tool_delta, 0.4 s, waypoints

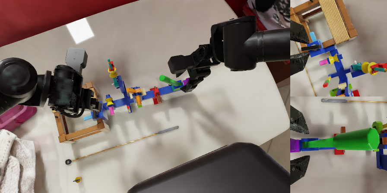R 140 817 264, -27 96 -8, -27 0 96, 47. L -182 715 137, 2 100 1, 100 -2 -7, 20. Camera 942, 0 97 24, 100 0 0

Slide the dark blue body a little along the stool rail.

R500500500500500500501 L496500510502499499499
